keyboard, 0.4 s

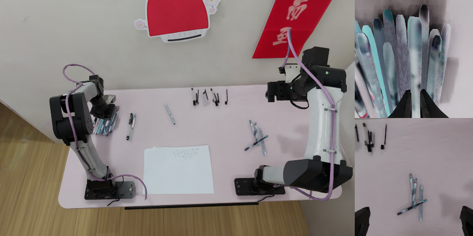R 373 634 445, 0 90 44, 100 0 0, 90. L -352 899 496, -1 100 -2, 99 0 -13, 8. Camera 934, -1 88 48, 100 1 0

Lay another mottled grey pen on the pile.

L> d1 f1 x4
